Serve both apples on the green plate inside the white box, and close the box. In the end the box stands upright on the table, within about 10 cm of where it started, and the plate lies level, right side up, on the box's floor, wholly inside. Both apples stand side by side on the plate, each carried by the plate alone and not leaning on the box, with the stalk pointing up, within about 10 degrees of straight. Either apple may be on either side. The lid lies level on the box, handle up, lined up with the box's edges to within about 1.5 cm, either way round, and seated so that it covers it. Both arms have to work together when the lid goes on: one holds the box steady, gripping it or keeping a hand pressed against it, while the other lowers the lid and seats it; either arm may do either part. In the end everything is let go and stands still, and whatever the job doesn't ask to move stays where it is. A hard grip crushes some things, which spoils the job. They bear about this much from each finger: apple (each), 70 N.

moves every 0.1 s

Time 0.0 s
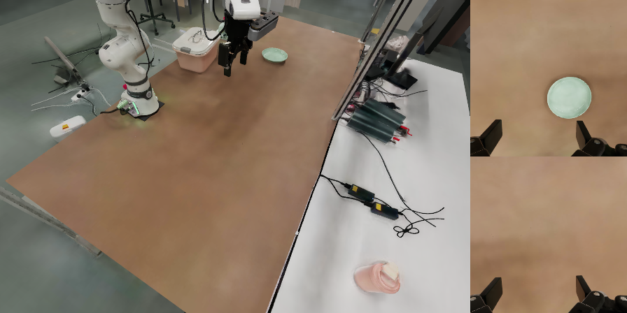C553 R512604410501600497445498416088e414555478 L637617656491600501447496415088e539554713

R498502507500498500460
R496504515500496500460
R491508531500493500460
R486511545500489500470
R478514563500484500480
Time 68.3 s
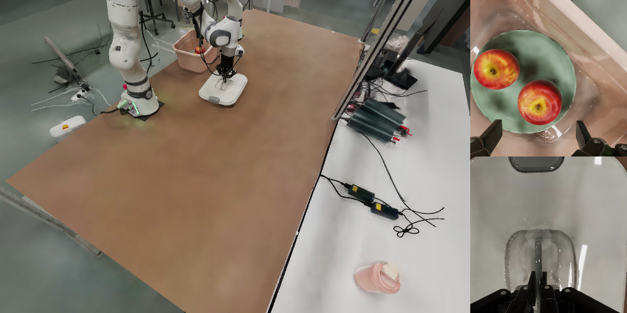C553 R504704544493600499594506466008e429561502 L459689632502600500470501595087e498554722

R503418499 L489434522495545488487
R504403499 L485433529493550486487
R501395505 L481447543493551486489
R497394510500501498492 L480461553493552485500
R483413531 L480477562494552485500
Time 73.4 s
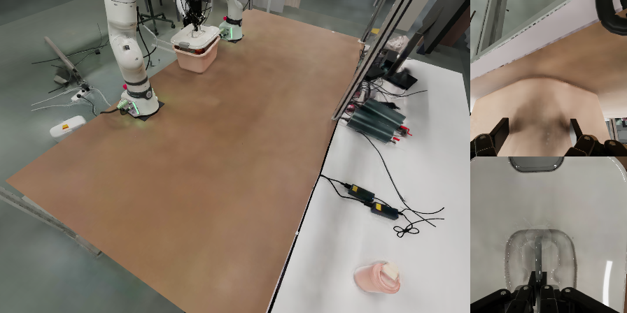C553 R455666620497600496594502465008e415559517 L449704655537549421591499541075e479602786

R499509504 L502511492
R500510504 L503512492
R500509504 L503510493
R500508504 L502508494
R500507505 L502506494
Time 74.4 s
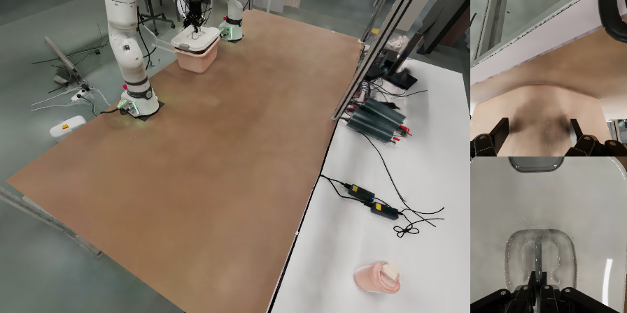C553 R455669621497600498593502464008e416559518 L449707654536549421591499540075e477603786

L502503496
L502502496
L502502497
L502501497
L502501497
L502501497
L502501497
L502501497
L502501497
L502501497
L502501497
R501500500501501501492 L502501497
R501501499501501502492 L502502497
R502503499501501503492 L502502497
R501504499501501503492 L502502497
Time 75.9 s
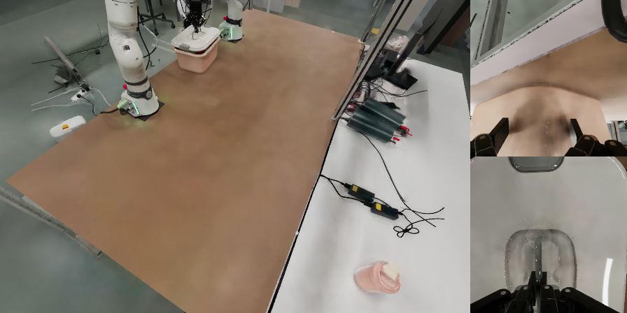C553 R455669621497600498593502464008e416559518 L449707654536549421591499541075e477603785

R500505500501500503492 L502502497
R499507500501500503492 L502502497
R498508501501500503492 L502502497
R498509501501500503492 L502502497
R498510501501500503492 L502503496
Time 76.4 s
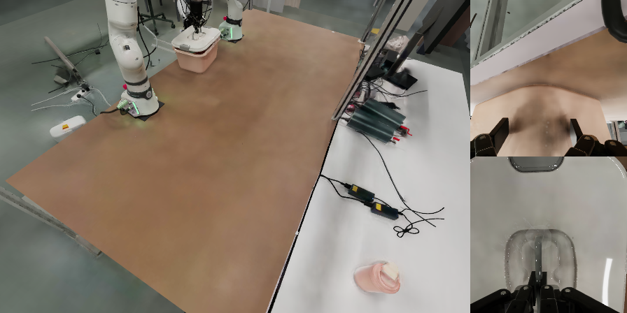C553 R456670620497600498593502464008e416559518 L449707654536549421591499541075e477603785

R498510500501500503492 L502503496
R498510500501500503492 L502503496
R499510500 L502503496
R499510500 L502502497
R499510500 L502501497
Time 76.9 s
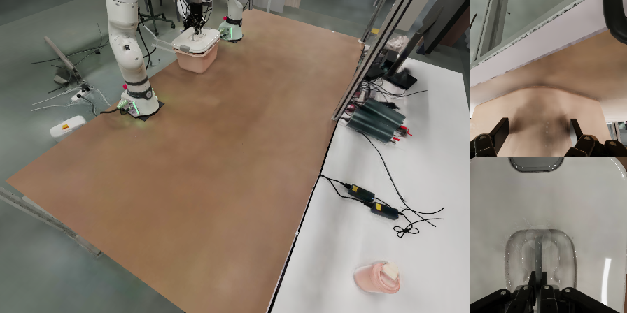C553 R456672620496600498593503464008e417560518 L449708653536550421591499541075e476603785

R499510500 L502501497
R499510500 L502502497
R499509501 L502502497
R499508501 L502501498
R500507501 L502500498
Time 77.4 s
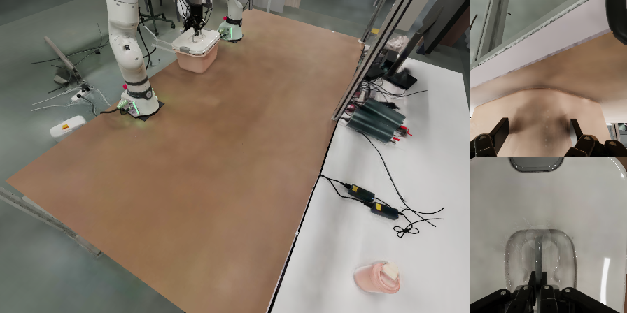C553 R456673621495600498593504463008e418560519 L449708653535550421591500541075e476603785

R500507501 L502500498
R500506502 L502500498
R501507502 L502500498
R501506502 L502500498
R501506502 L502500498
R500506501 L502500498
R500506501 L502500498
R500506501 L502500498
R500505501 L502500498
R500505501 L502500498
R500504501 L502500498
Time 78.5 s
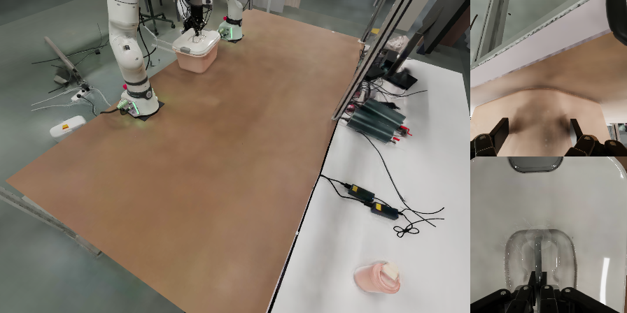C553 R456675621495600499593504463008e419561519 L449708653535550421591500541075e476603785

R500503500 L502500498
L502499498
L502499499
L502499499
L502499499
R500500500500499500537 L502499498
R500500500500499500537 L502499498
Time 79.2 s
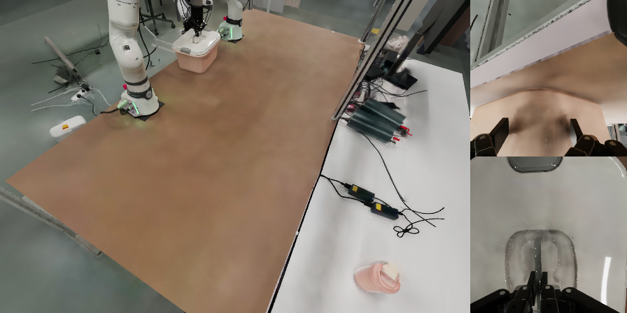C553 R456675621495600499593505463014e419561519 L449709653535551421591500541075e476603785

R500500500500499500535 L502499498
R500499500500499500526 L502499498
R500490500500499500516 L503499498
R500481500500499500507 L503499498
R502465495 L500497504501500500500
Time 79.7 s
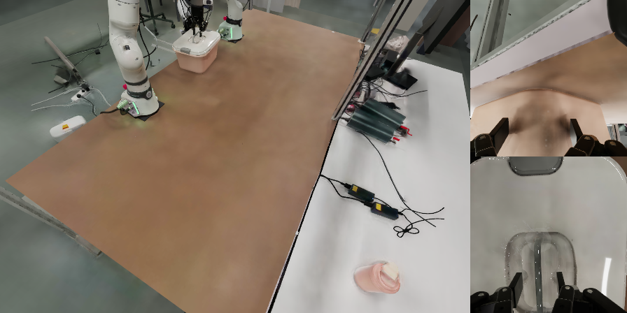C553 R457674622495600499593505464045e419561519 L449709653535551421591500541075e476603785

R502451489 L497495510502500501500
R506441474 L491490522505500502500
R509435462 L485486534508500504500
R510441457 L481483544510500504500
R508449457 L481482552512500504500
